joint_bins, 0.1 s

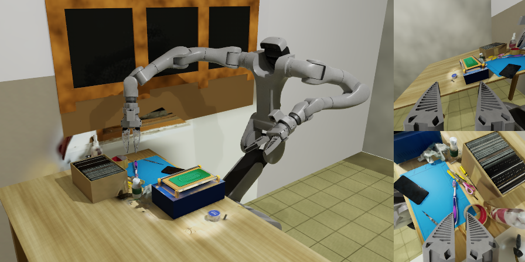R joints 14 -45 -119 -60 51 -32 54, 403 -317 92, 19 24 -95, 85 -53 4, 35. L joints 160 22 -14 -168 -7 27 10, 110 247 189, 93 -3 -37, -14 -95 -28, 119. Base. Camera 1237 1177 808, -61 -72 -34, -76 65 0

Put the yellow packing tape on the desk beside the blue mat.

126 129 129 133 129 128 129 76 128 128 128 128 128 128 128 253 128 128 128
